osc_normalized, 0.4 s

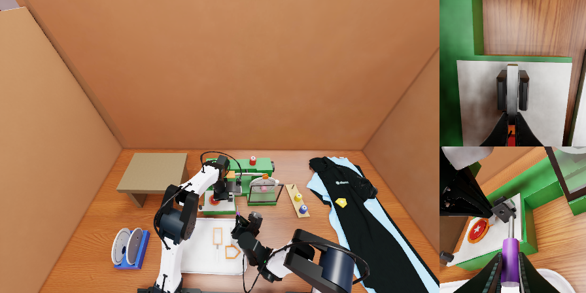R 282 3 83, 91 27 -31, 5 -83 -56, 15. L 389 69 75, 4 -21 -98, -100 -4 -3, 7. Camera -41 52 863, 70 5 -71, 3 -100 -3

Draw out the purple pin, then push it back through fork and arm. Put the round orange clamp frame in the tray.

[-0.111, -0.287, 0.112, -0.015, 0.019, -0.003, 1.00, 0.011, -0.010, 0.068, -0.017, -0.043, 0.000, 1.00]
